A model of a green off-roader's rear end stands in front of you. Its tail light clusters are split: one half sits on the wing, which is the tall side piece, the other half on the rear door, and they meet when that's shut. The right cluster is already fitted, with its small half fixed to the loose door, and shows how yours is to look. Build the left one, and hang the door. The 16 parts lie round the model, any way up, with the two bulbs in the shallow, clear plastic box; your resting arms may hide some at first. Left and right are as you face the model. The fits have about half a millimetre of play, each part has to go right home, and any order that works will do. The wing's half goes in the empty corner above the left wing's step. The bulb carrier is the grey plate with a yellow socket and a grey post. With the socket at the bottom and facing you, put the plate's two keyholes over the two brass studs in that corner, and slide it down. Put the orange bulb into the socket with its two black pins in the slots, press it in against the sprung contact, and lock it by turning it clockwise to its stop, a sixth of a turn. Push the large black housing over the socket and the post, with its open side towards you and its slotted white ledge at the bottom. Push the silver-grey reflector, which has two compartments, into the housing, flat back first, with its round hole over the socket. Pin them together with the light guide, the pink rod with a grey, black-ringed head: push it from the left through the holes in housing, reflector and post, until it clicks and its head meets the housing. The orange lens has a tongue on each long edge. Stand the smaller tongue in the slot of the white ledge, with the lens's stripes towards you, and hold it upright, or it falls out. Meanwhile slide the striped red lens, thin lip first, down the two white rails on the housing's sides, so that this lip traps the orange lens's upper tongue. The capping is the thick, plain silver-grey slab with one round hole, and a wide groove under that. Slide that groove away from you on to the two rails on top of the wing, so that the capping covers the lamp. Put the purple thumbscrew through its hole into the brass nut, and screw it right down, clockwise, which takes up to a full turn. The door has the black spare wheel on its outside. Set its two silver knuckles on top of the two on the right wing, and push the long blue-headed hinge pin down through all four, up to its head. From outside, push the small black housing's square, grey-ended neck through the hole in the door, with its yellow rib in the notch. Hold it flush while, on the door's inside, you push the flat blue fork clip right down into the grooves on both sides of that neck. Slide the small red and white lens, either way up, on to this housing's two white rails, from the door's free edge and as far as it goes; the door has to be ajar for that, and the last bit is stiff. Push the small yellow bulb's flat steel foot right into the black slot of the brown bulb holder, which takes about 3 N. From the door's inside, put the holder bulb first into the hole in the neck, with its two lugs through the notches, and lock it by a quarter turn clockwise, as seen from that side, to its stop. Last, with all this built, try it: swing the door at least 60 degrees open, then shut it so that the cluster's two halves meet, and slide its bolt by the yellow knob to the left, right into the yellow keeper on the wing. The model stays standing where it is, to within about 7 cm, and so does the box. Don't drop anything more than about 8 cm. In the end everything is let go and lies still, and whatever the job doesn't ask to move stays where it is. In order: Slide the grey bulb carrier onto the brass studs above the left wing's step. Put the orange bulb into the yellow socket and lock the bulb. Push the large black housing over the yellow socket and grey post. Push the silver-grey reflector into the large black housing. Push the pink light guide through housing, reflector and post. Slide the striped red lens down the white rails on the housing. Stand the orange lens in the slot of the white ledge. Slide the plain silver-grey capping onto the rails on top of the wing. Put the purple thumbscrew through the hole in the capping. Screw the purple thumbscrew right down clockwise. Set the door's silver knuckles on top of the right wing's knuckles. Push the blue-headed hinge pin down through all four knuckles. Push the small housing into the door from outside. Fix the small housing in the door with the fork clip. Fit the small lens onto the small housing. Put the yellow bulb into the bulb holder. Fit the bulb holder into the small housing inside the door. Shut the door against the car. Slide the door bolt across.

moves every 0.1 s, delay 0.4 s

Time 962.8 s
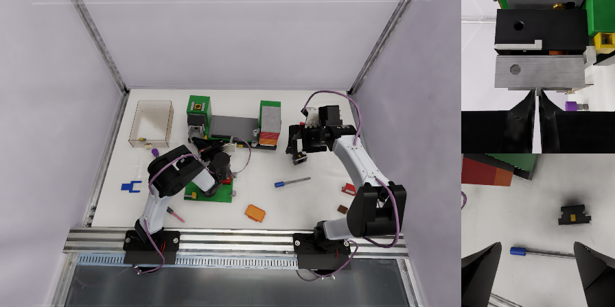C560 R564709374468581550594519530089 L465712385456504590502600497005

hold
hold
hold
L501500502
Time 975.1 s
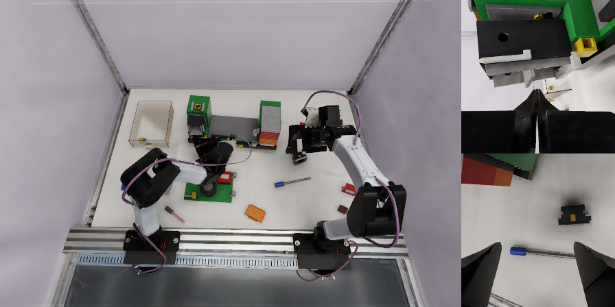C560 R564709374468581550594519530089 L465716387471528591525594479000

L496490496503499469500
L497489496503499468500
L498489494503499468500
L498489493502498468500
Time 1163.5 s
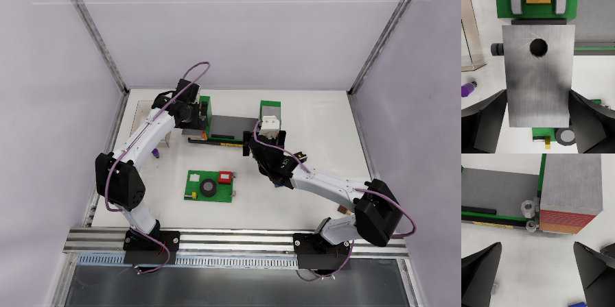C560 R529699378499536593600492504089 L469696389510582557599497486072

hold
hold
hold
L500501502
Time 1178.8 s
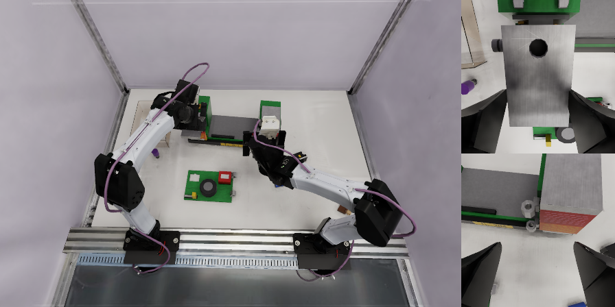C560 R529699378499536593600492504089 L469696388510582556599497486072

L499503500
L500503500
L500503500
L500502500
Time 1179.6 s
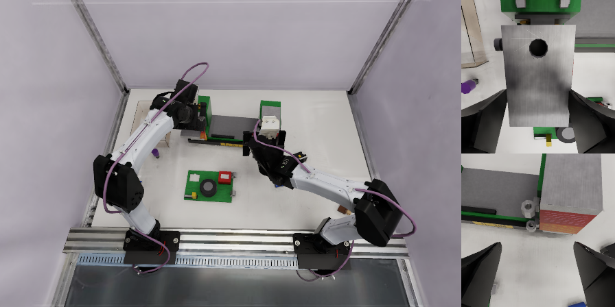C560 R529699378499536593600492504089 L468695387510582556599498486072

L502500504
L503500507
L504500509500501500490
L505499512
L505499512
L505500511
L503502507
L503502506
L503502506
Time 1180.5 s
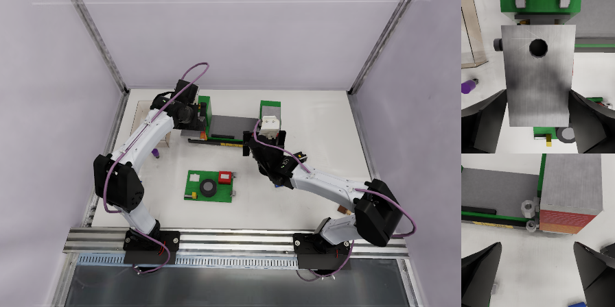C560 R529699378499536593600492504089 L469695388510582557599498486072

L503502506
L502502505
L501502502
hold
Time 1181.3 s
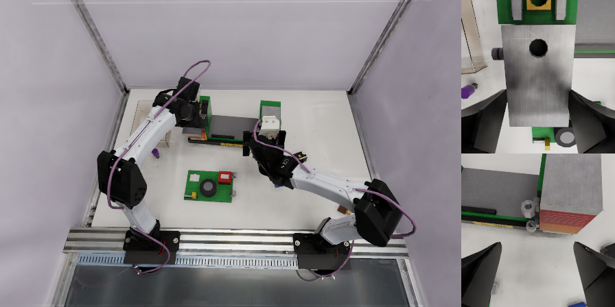C560 R529699378499536593600492504089 L470696390510582556599498486072

L500500501
L501500503
L501500505
L501501505
L501502505
L501502505
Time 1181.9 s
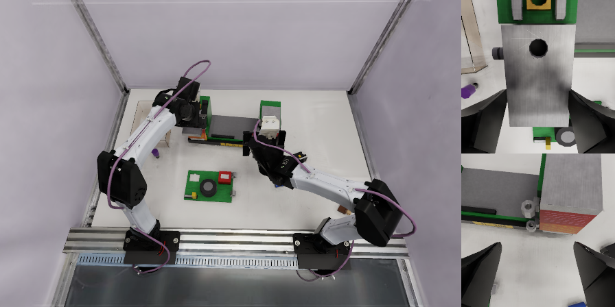C560 R529699378499536593600492504089 L470695390510582556599498486072

L501501505499500499490
L501500507
L501499506
L501499506
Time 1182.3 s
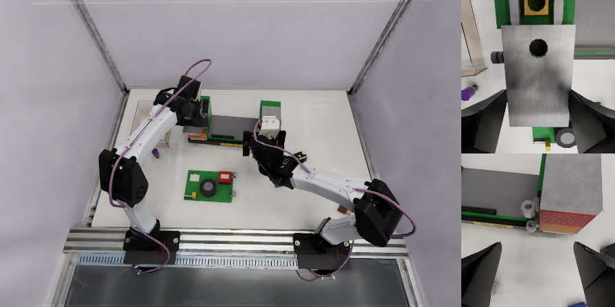C560 R529699378499536593600492504089 L470696391510583556599498485072

L501499506
L501499506
L501499506
L501499506
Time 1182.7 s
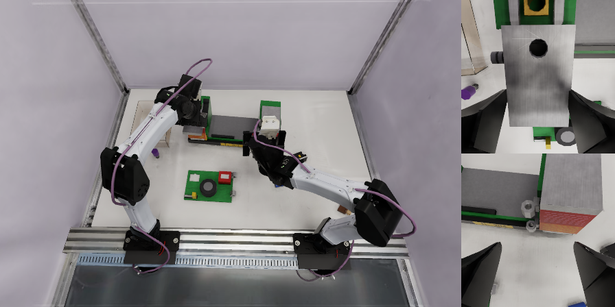C560 R529699378499536593600492504089 L470696392509584554599499485072

L501499506
L502499504
L501499504
L502499504
L501499504
L501499504
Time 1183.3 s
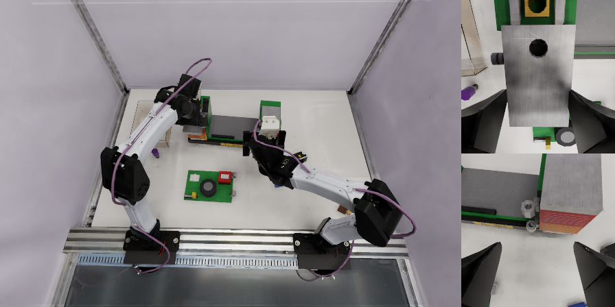C560 R529699378499536593600492504089 L470696392510584554599498486072

L502499504
L501499504
L501499504
L501499504
L501499504
L501498505502500501490
L501497507503500502490
L502496507503500503490
L504496507503501503490
L504497506503501502490
L503499506502501501490
L501500505502501499490
L500502504501500497490
L499502504500500496490
L497503504500500495490
L497501505501499496490
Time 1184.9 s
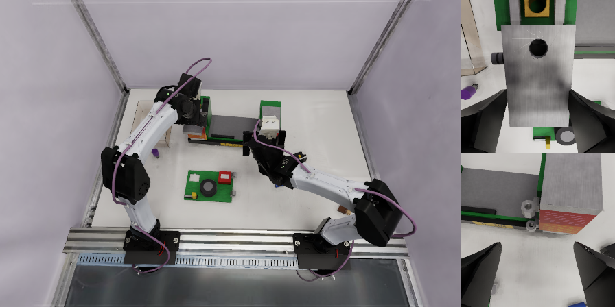C560 R529699378499536593600492504089 L470696392510584554599498486072

L496500506503499497490
L499498506504499499490
L500497507505499501490
L501497506504499502490
L502498506504500502490
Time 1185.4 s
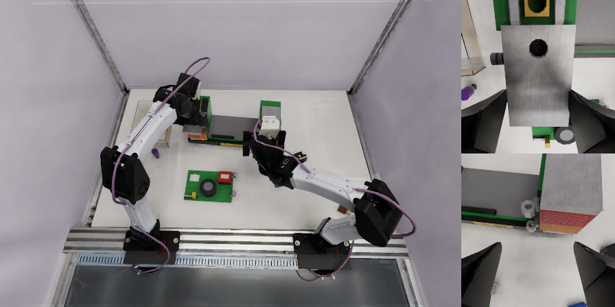C560 R529699378499536593600492504089 L470696392511584553599496485072

L502499505503500501490
L501499505503499501490
L500499506503499501490
L501499505503500501490
L501499505503500501490
L501499505503500501490
L501499505503500501490
L501499505503500501490
L501499505503500501490
L501499505503500501490
L501499505503500501490
L501499505503500501490
L501499505503500501490
L501499505503500501490
L501499505503500501490
L500497507503499503490
L499496508504499505490
L502495508504499505490
L503494509505500505490
L504495508504500503490
L504497507503501501490
L502500506502500499490
L500502504501500498490
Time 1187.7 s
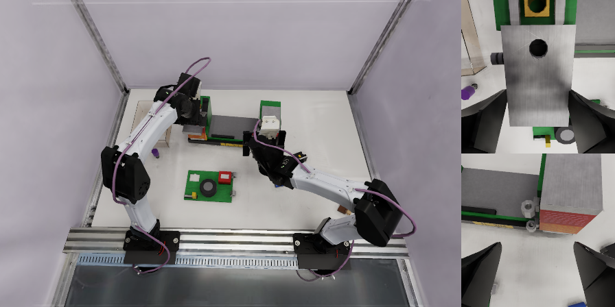C560 R529699378499536593600492504089 L470696392510585552599497485072

L498504504500499497490
L497505503499499496490
L495503504500498497490
L493501506502497498490
L496498507504498500490
L498495509505498501490
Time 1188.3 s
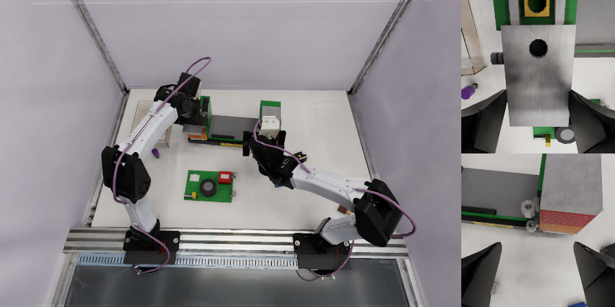C560 R529699378499536593600492504089 L470696392510585552599497485072

L499497508505499502490
L502498507504499502490
L501498506503499502490
L500499506503499501490
L499499506503499501490
L500499506503499501490
L500499506503499501490
L500499506503499501490
L500499506503499501490
L500499506503499501490
L500499506503499501490
L500499506503499501490
L500499506503499501490
L500499506503499501490
L500499506503499501490
L500499506503499501490
L500499506503499501490
L501499503502500501490
L501500501501500500490
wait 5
L501500501502499501490
L500500501
L498500502
L496500502
L496500502
L496500502
L496500502
L497500502
L498500502
L499500503
L500500503
L500500504
L501500505
L501500507
L501500508
L500500510
L500499511
L501499511
L501499511
L501500511
L501500511
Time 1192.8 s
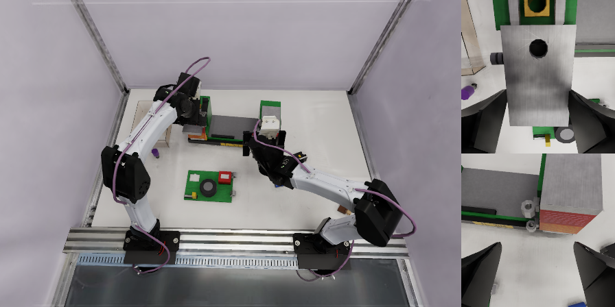C560 R529699378499536593600492504089 L470696392511585552599496485072

L501500511
L501500511
L501500511
L501500511
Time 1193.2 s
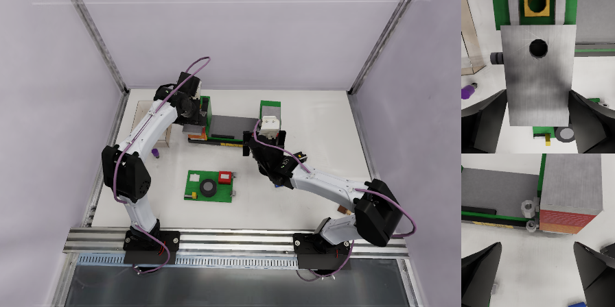C560 R529699378499536593600492504089 L470696392511585551599496485072

L501500511
L501500511
L501500511
L501500511
L501500511
L499499507
L497498504502498501490
L495498504502498501490
L494497505503497502490
L492497506503497502490
L491497507503496503490
L492497507504496502490
L492496508504496502490
L495495509504497502490
L497495509505498501490
L499495509505498500490
L500495509505498500490
L501496510503499501490
L501498511502499501490
L501497511
L501497511
L501497511503499501490
L501498511503499501490
L501498511503499501490
L501498511503499501490
L501498511503499501490
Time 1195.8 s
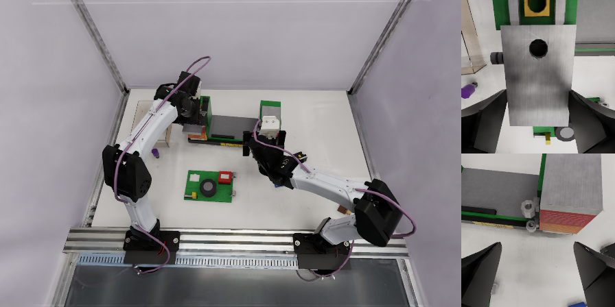C560 R529699378499536593600492504089 L470695392511586551599497485072

L501498511503499501490
L501498511503499501490
L501498511503499501490
L501498511503499501490
L501498511503499501490
L501498511503499501490
L504497508505496500490
L506497506506493499490
L502497506506492500490
L495497507506492501490
L491496506504493502490
L489497505504494503490
L489497505503494503490
L487497505503494504490
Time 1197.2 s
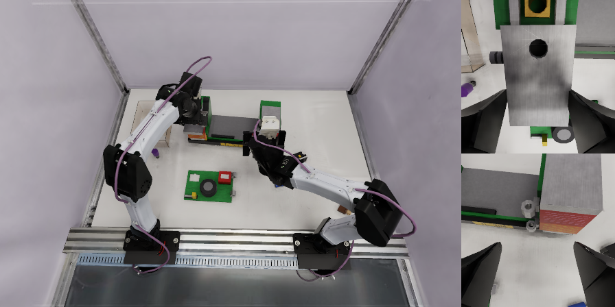C560 R529699378499536593600492504089 L471696392508585552599497489072

L485497505503493505490
L485497505504494505490
L485496505504494505490
L486496506504494504490
L487496507504494504490
L490496507504495503490
L492495507505495503490
L492496507505495503490
L491496507505495503490
L491495507505495503490
L491495507504496503490
L491496507504496503490
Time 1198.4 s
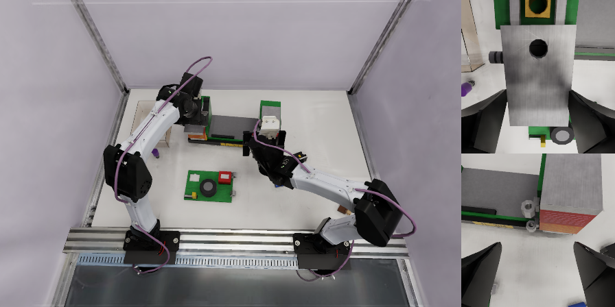C560 R529699378499536593600492504089 L471696392508585552599497490072

L491495507504496503490
L491495507504496503490
L491495507504496503490
L491495507504496503490
L491495507504496503490
L491495507504496503490
L491495507504496503490
L491495507504496503490
L491496504503498502490
L491498501502500502490
L490499499502502502490
L492499497502502502490
L494499496501502502490
L495498497500502501490
L496498497
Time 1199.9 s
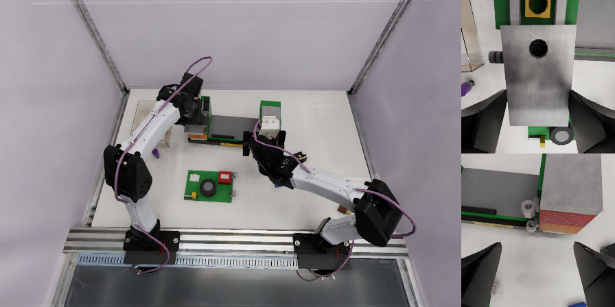C560 R529699378499536593600492504089 L471696392508585553599497490072

L496498497
L496498497
L496498497
L496498497
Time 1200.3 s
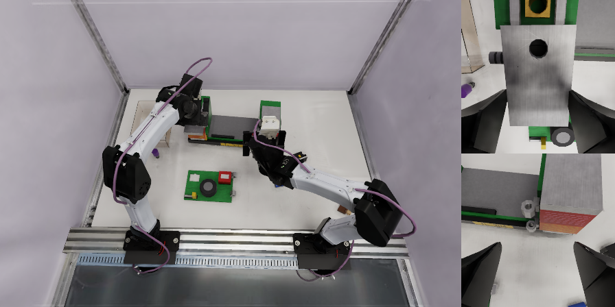C560 R529699378499536593600492504089 L471696392508584554599497489072

L496498497
L496498497
L496498497
L496498498
L497498497
L497498497
L496498497
L496498497
L496498497
L499499498
L501500499500500500490
L501500500500500500518
L500500500500500500518
L500500499500500500517
L496505489495500502500
L492511480490499504500
L491513476488499505500
L491514476488499505500
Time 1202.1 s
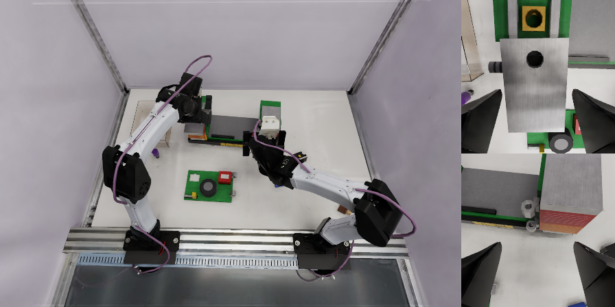C560 R529699378499536593600492504089 L472694396511580559599495488088

L490508474489498505500
L489501474490497504500
L489495474491497504500
L489488475493497503500
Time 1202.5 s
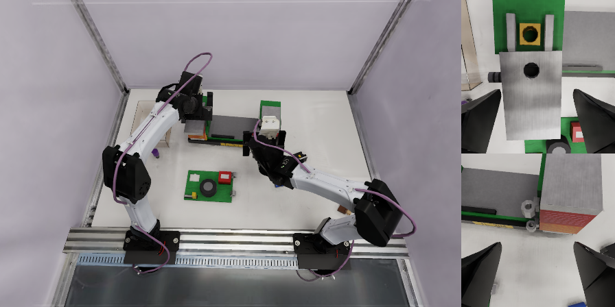C560 R529699378499536593600492504089 L473693398512578562599495488089

L492487476494498503500
L493490475494500502500
L493492477495500502500
L494492479495500502500
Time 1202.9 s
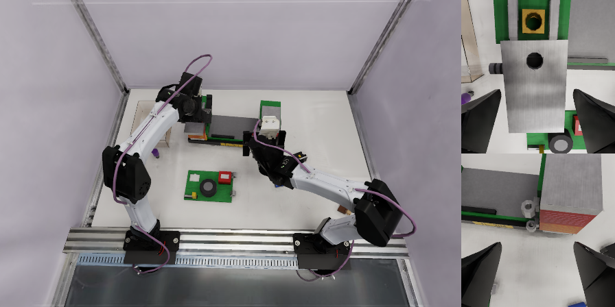C560 R529699378499536593600492504089 L472694395510581558599496489089

L495492480496500502500
L495494481496500502500
L495493482496499502500
L495493482496499502500
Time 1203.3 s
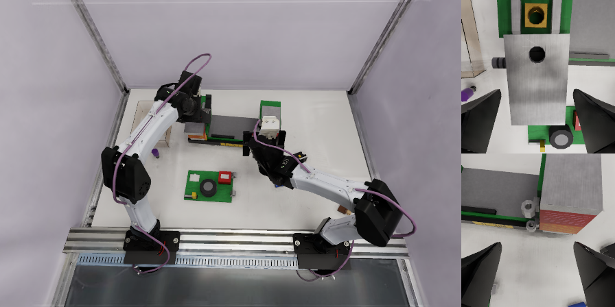C560 R529699378499536593600492504089 L471693394509582557599496489089

L495494483496499501500
L496495487497499501500
L496498492
L498501496
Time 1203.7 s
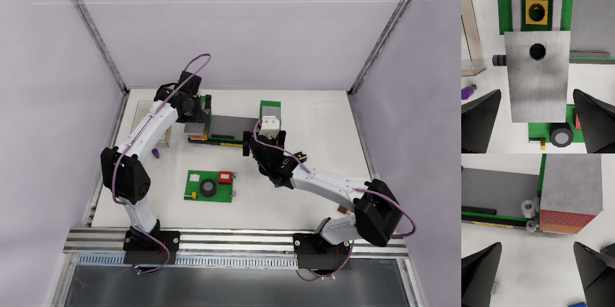C560 R529699378499536593600492504089 L471692392509582556599497489089

L499503499
L500504501
L500503502
L501502502
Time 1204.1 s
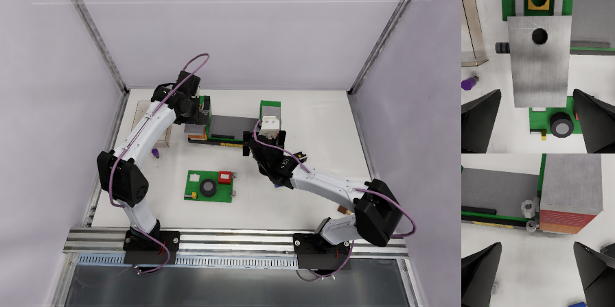C560 R529699378499536593600492504089 L470690389508583554599497489089

L501503502
L501503502
L501502502
L501502502
L501502502
L501502502
L502495496504501500500
L502487490507502500500
L503484485511503500500
L501479481515503500500
L500478482518503500500
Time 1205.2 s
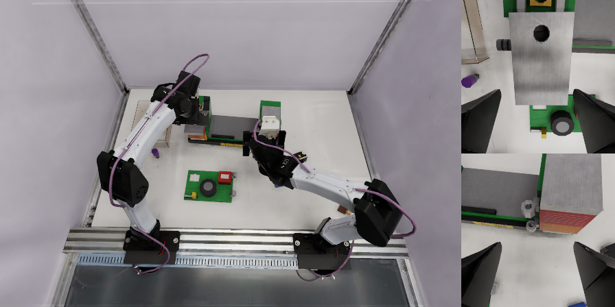C560 R529699378499536593600492504089 L470690389508584554599497490089

L500481485520502500500
L499487487521502499460
L498491488522502499460
L497492488522502499460
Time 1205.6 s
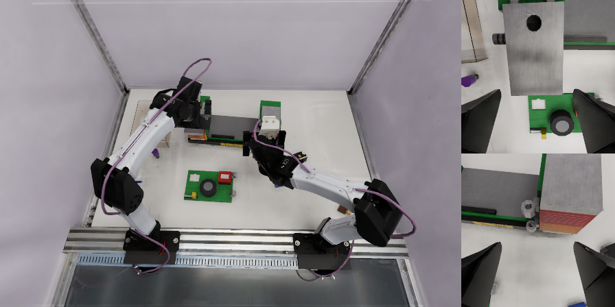C560 R529699378499536593600492504089 L471687383510578562599498486089

L498490490522501498460
L498491491522501497460
L497495491521501497468
L495501491520500497489
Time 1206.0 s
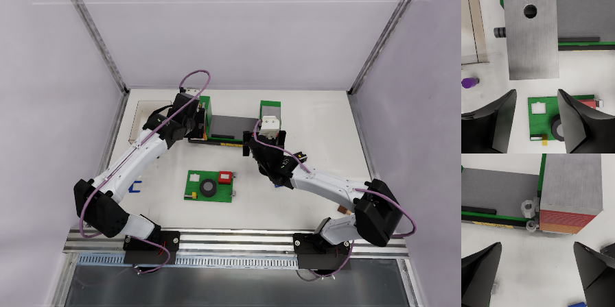C560 R529699378499536593600492504089 L471687377512568572599500484049

L495503491519500497500
L496512494517499497500
L497518496515499497500
L498515500511499498500
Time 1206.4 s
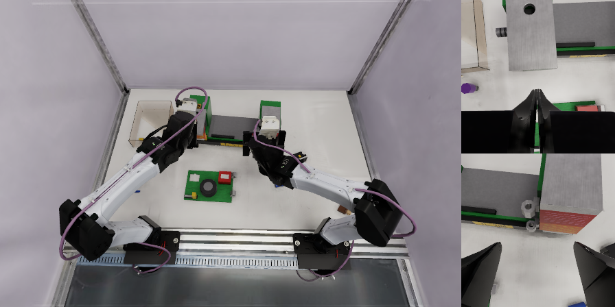C560 R529699378499536593600492504089 L471688372515552584598500482000

L499512508508499499500
L500505515507500499500
L499507517505500499500
L499514515
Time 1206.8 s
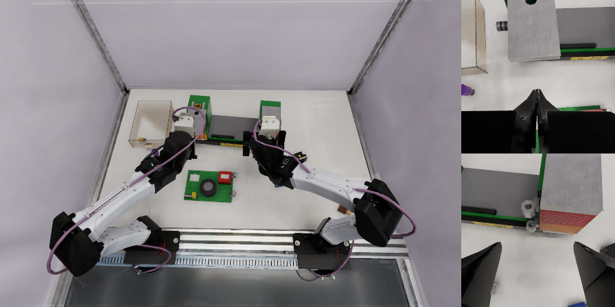C560 R529699378499536593600492504089 L470696369516542589598500482000

L498513510
L501509509
L501506509
L501506510
